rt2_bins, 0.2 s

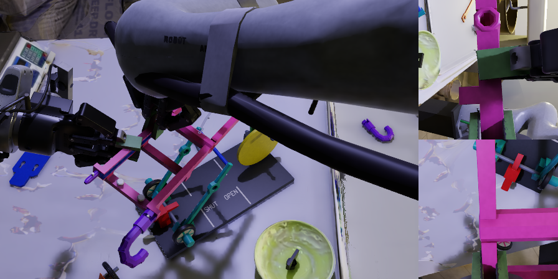R 429 192 326, -2 33 -94, -47 -83 -28, 12. L 382 218 332, 4 -94 -35, 1 -34 94, 19. Camera -8 13 846, 62 13 -78, 9 -99 -9

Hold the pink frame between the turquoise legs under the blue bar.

0 128 127 127 127 129 127 254 128 128 128 128 128 128 254
